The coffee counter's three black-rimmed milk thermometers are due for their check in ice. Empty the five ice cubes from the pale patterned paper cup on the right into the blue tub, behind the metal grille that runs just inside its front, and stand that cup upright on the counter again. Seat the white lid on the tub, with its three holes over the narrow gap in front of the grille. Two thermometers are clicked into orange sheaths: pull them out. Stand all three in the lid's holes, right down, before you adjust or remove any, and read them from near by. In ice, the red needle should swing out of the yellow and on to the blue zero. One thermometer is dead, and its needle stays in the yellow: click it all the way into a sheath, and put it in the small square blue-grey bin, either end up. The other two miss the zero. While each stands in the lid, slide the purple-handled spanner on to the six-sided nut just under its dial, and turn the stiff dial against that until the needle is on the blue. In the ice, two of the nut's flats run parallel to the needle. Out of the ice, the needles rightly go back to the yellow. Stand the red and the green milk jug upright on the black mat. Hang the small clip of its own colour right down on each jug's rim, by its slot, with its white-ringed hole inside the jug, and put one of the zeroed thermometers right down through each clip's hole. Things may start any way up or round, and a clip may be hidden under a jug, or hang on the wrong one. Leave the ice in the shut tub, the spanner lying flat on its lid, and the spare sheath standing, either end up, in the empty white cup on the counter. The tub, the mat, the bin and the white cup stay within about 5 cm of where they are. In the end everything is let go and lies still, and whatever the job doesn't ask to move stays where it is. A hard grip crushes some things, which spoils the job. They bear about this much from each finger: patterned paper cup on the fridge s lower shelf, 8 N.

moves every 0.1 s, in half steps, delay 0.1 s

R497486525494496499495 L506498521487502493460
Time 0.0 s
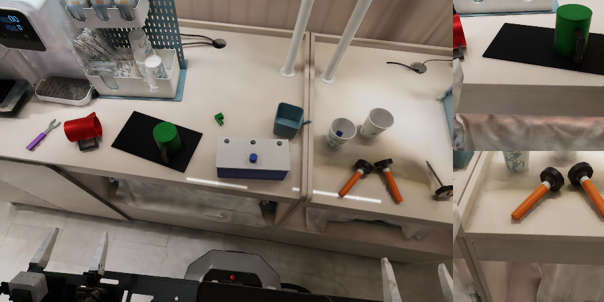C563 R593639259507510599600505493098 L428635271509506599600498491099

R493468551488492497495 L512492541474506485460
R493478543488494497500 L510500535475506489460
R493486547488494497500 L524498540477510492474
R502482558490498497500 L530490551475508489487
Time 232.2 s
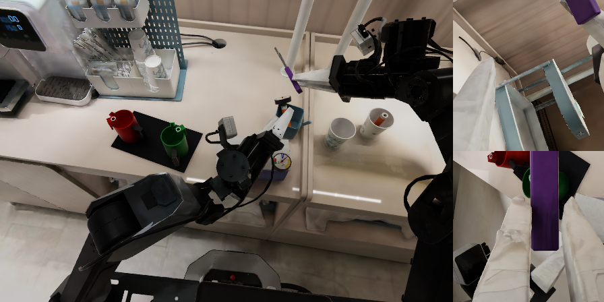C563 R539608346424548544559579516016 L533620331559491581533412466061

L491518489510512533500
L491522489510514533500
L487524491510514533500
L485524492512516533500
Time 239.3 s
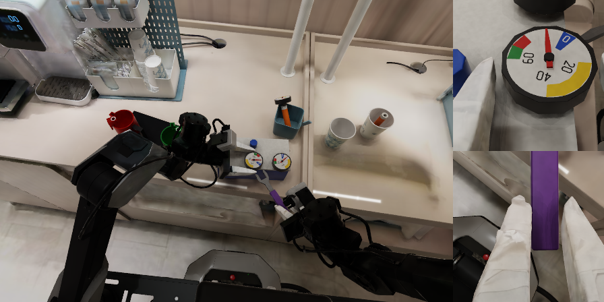C563 R536664294465571561586500550016 L520662324594533499500499400061

L504500498500500500460
L504500498500500500460
L504500498500500500460
L502500498500500500460
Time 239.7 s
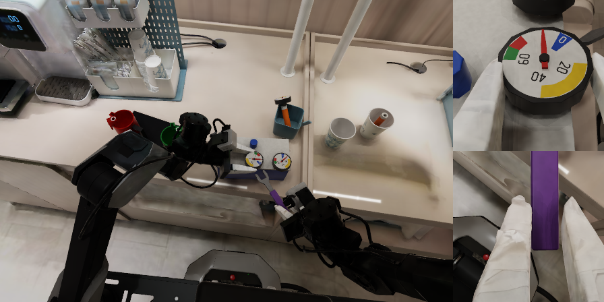C563 R536664294465571561586500550016 L521662323594533500500499400050

hold
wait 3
R499500506500502502490
R497498512
R497500512502504500490
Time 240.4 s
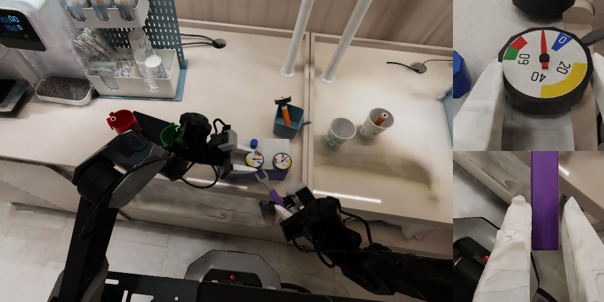C563 R536664294464571561586501551016 L521662323594533500500499400050

R496500515
R494500515
R495498513
R495498513
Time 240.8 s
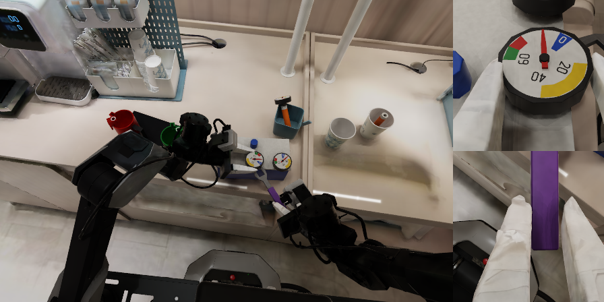C563 R535664296465571562587500549016 L521662323594533500500499400050

R493498513
R495498513500500500490
R496496515
R496498515
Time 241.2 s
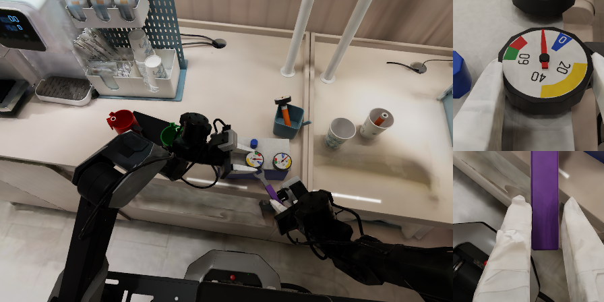C563 R533664298465571561587500550016 L521662323594533500500499400050

R495498513
R496498515
R496498515
R495498513
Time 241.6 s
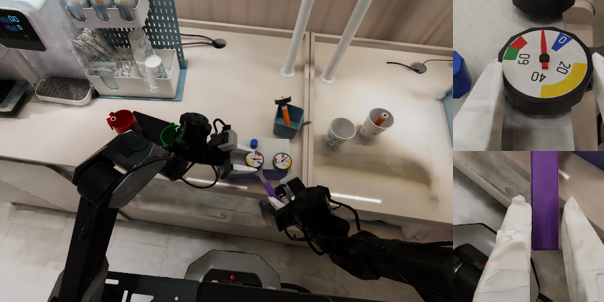C563 R533665300465571561587500549016 L521662323594533500500499400050

R494496515
R492496517
R491496513
R493496513
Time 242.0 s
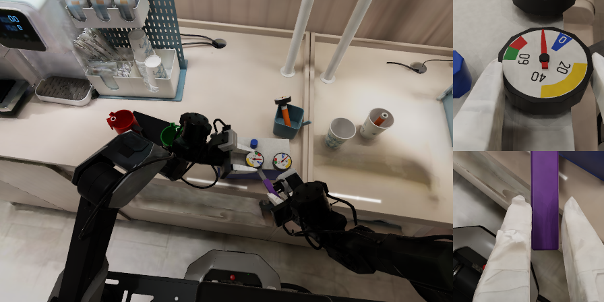C563 R532665302466571561587500549016 L521662323594533500500499400050

R493498513
R493498511
R495496509
R498498504
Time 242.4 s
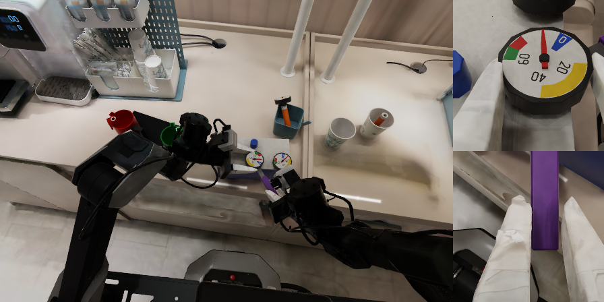C563 R531664304466571561587500549016 L521662323594533500500499400050

hold
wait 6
L500498500500488500490
L500496502500474500490
L500500498502468500490
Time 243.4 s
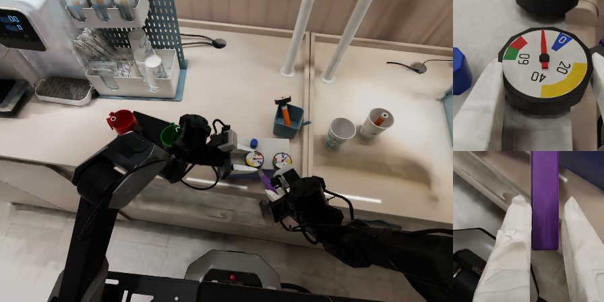C563 R531664305466571561587500549016 L521662324594533508509498400050

L500500498502470500490
L500500498502470502490
L500502498500468502490
L500502498500468500490
